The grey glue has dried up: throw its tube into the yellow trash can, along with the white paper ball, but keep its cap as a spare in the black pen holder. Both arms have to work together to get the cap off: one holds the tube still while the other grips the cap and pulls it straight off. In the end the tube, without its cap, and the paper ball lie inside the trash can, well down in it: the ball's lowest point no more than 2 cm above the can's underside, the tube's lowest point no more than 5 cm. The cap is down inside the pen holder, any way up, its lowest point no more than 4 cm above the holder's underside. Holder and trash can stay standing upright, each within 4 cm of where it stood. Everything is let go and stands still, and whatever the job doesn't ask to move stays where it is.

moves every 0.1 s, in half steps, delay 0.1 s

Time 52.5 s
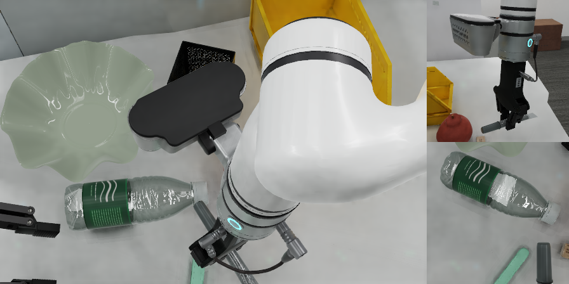C563 R502641292486599506580507560013e566558281 L464615283587549504505500400038e418567235

R502488502510468514490 Le491496493
R504490503508468511490 Le489496492
R502490502510468512490 L496498501
R500490500510468514490
R500492500508468513490
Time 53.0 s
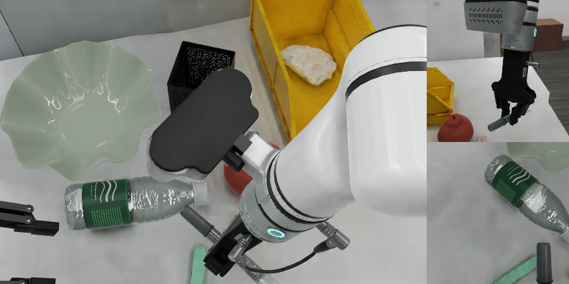C563 R501638292472596508555509583013e577558281 L464615283587549505505500400038e417567235

R502490502508470513490
R502490500508468511490
R502490498508468511490
R500490498508468513490e537510486
R500490498508468513490e535512483 L519504507
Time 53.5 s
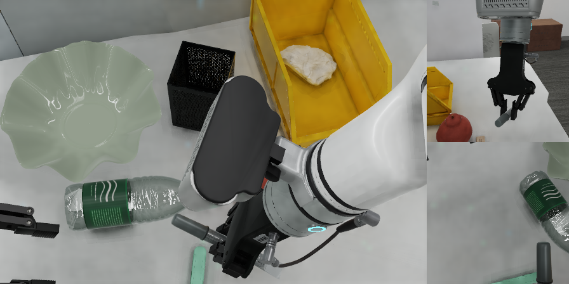C563 R501635292459591505525506597013e587558280 L464615283587549504505500400038e418567235

R498490498508470513490 L538508514
R498490498506474511490 L558512519
R500490500504478511490 L567516523
R500494502505484509490 L556514517
R502496502503488507490 L554514515
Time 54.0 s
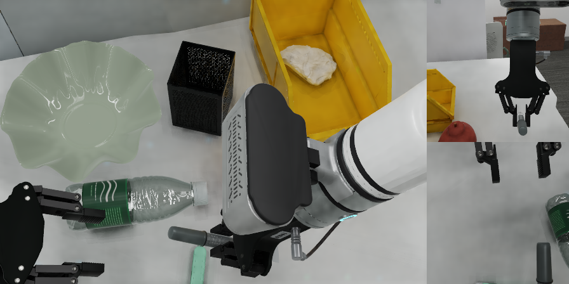C563 R500632291450586500501501600013e593559277 L476618288587549505506500400038e423571235

R500496500501488504490 L554516515
R500496500501492504490 L551514512
L540514506
L532516501
L526514500
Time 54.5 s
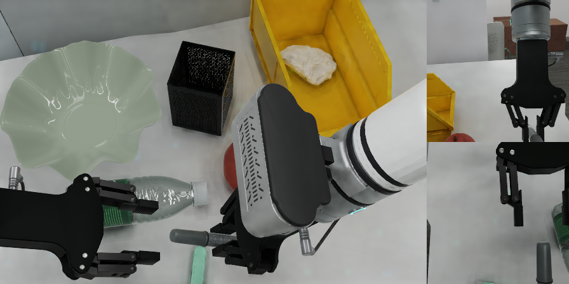C563 R500632291447585497494500600013e594559277 L487621290587549505506500400038e428575236

L520510499
L516508501
L514508500
L514508500
L514508498
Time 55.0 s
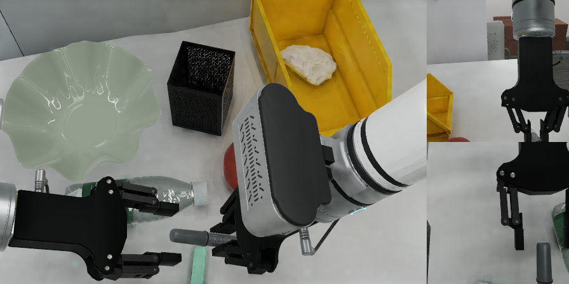C563 R500632291447585497494500600013e594559276 L490624291587549505506500400038e430577236

L514506500
L510506500
L506502499
hold
hold
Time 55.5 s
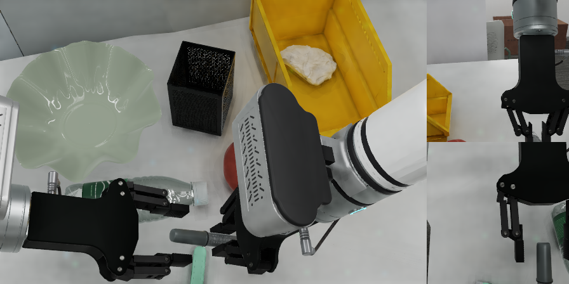C563 R500632291447585497494500600013e594559276 L492625291587549505506500400038e431577236

hold
hold
L500502500500500500462
L500502500500500500462
L500500500500500500475
L500500502502500500486
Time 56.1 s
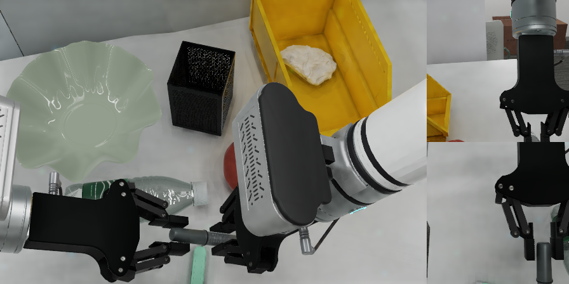C563 R500631291447585498494499600013e594559276 L492625291587549504505500400015e431577236

L500500500502500500486
L500500500500500500486
L486492500
L474486500
L478488500
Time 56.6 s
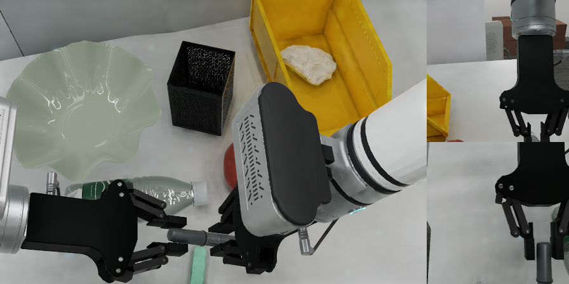C563 R498630291445584497495500600013e594559276 L491623290587549504505500400015e430577236

R510508502 L478490500
R514510502501500494490 L474488500
R516512503501500492490 L471488502
L484492499
L488494500
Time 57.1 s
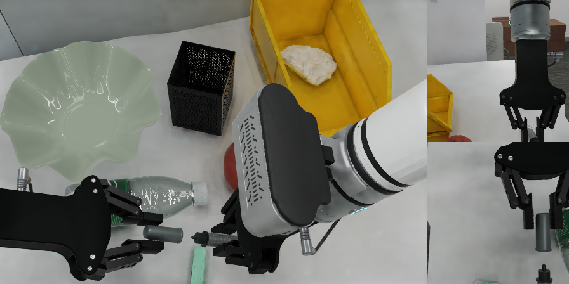C563 R500632291448585498495499600013e594559277 L486621290587549504505500400015e428575236

L488492500
L488490500
L488490498
L488490498
L492494499
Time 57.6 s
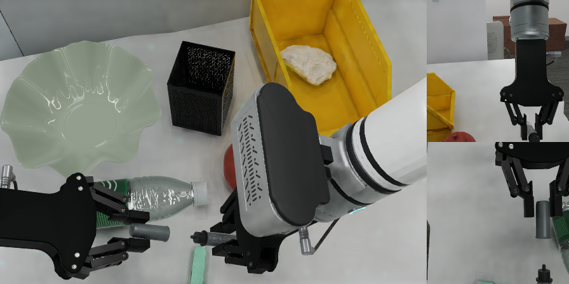C563 R500631291448585498495499600013e594559277 L483620290587549504505500400015e426574237

L498496500
hold
hold
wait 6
R511498520498508498490 L503500517497492504490
R520496538499518496490 L507502532497484508490
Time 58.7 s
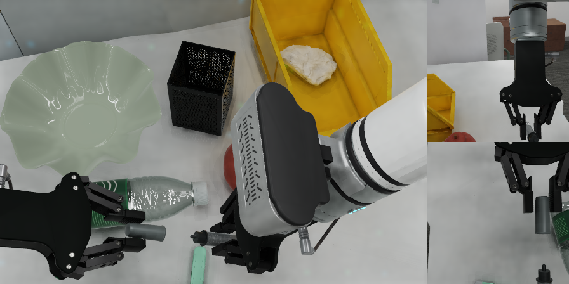C563 R501632292448586498496500600013e594558277 L483619291586550506507499400015e426574236

R531494558499524494490 L511506544496478510490
R536494565499524494490 L513508549494474509490
R530494553499522494490 L510508538497480508490
R528494551499522494490 L510508536495480507490
R533492560499524494490 L511508546493476509490
